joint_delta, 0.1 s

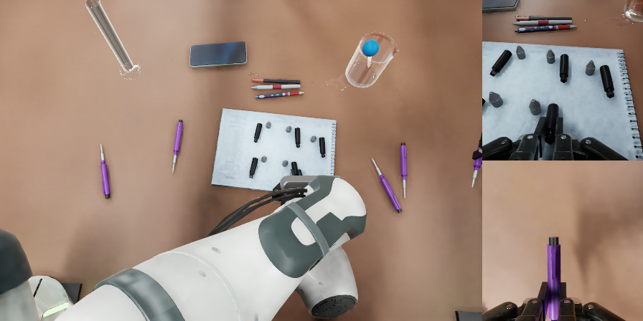R joints -2 2 9 -153 13 152 19, 399 -464 67, -5 11 -99, -43 -90 -8, 14. L joints -93 42 22 -109 63 140 -133, 335 -32 29, 77 5 -64, 6 -100 0, 13. Camera 111 90 748, 33 2 -94, 6 -100 0

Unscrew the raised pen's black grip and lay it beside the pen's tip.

R515542492484374582593486 L504505500501500507497511
